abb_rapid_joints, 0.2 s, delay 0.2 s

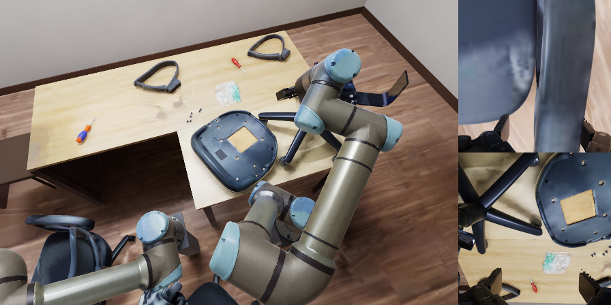R joints 44 -128 110 -96 -70 -40, 379 -261 440, 50 9 -86, -20 98 -1, 87. L joints 182 -35 73 -128 -91 21, -323 978 -88, 0 0 -100, -99 10 0, 76. Camera -165 -5 1083, 46 -2 -89, -8 -100 -2
T_ROB_R: MoveAbsJ [44.1,-127.8,110.3,-96.3,-70.1,-39.8], vmax, fine, tool0;
T_ROB_R: g_MoveTo 86.9;
T_ROB_L: MoveAbsJ [181.9,-35.0,72.7,-128.1,-90.6,21.5], vmax, fine, tool0;
T_ROB_L: g_MoveTo 76.3;

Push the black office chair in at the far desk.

T_ROB_R: g_MoveTo 87.6;
T_ROB_L: MoveAbsJ [171.5,-34.8,72.1,-127.5,-90.5,25.1], vmax, fine, tool0;
T_ROB_L: g_MoveTo 75.8;
